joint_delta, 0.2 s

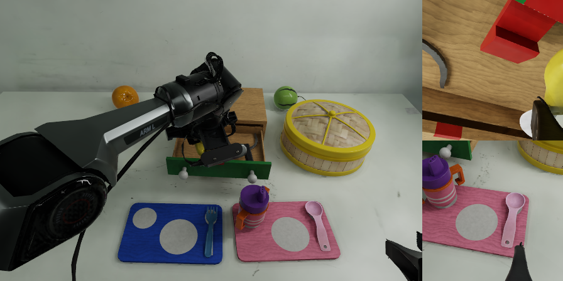R joints 19 24 -15 -9 31 12, 185 -252 171, 80 20 -57, 23 -97 -2, 44. L joints -38 130 -117 27 67 112, 467 42 113, 46 17 -87, -36 93 -1, 17. Camera 12 19 520, 74 -1 -67, -1 -100 1

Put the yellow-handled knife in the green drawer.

R500500500500500500501 L500508546519449464483
